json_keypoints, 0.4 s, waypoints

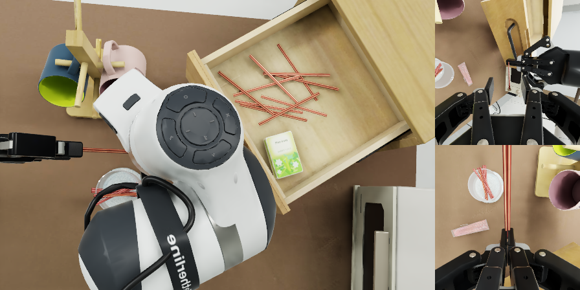R 605 -86 326, -1 21 -98, 100 6 1, 3. L 596 17 380, 6 -84 -54, 3 -54 84, 44. Camera 553 -140 1010, 10 -8 -99, 5 -99 9
{"right": {"points": [606.0, -110.9, 443.2, 593.8, -86.7, 325.7, 617.0, -85.4, 325.8]}, "left": {"points": [589.1, 117.8, 444.6, 596.8, -0.3, 406.7, 594.7, 34.5, 352.6]}}

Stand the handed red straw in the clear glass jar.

{"right": {"points": [606.0, -110.7, 442.7, 595.4, -86.4, 325.3, 615.3, -85.2, 325.4]}, "left": {"points": [588.7, 118.0, 444.2, 595.0, 11.8, 387.7, 594.3, 22.6, 370.9]}}
